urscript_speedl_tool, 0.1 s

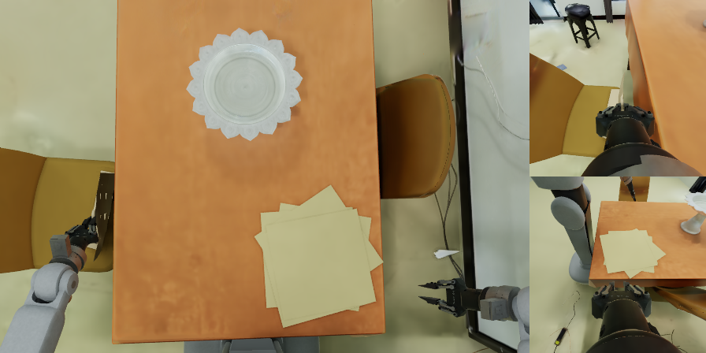R 456 1152 -193, -53 85 -1, -2 0 100, 26. L -482 1337 4, -1 83 55, 100 1 1, 9. Camera 1301, 3 99 10, 100 -3 0

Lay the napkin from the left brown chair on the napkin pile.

speedl(in_tool([0.000, 0.000, 0.000, 0.00, 0.00, 0.00]), a=5) # right
rq_move(187) # right
speedl(in_tool([0.090, 0.143, -0.131, 0.00, 0.15, -0.01]), a=5) # left
rq_move(255) # left
